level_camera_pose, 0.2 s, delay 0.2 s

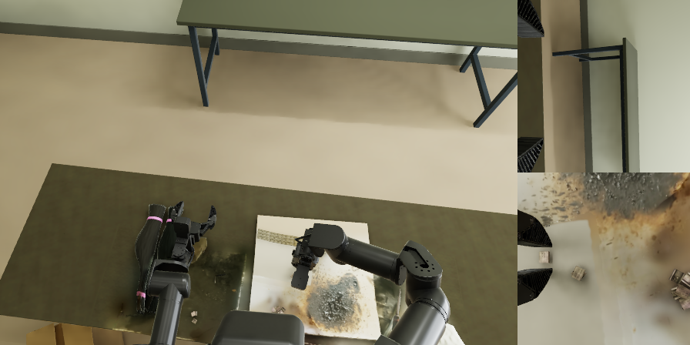R 167 1320 358, 0 100 0, -95 0 31, 25. L -219 1226 567, 14 26 96, 99 1 -15, 105. Camera 1374, 1 87 50, 100 -1 0
R542830339500600500405500531025 L445806392514526596599501485105

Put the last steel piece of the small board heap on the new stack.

R542832340500600500405500531025
